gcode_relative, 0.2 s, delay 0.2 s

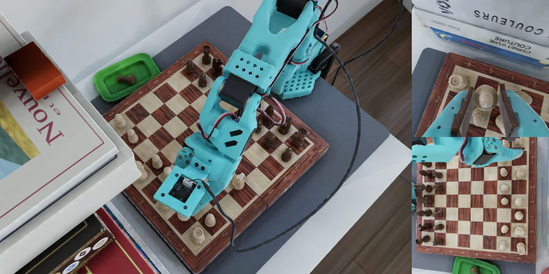R 291 76 102, 68 19 -71, 30 -96 2, 15. Camera 357 203 573, -29 -33 -90, -74 67 0

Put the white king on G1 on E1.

G91 G1 X0.3 Y-22.0 Z2.1 A0.3 B-0.4 C-4.5 S0.0
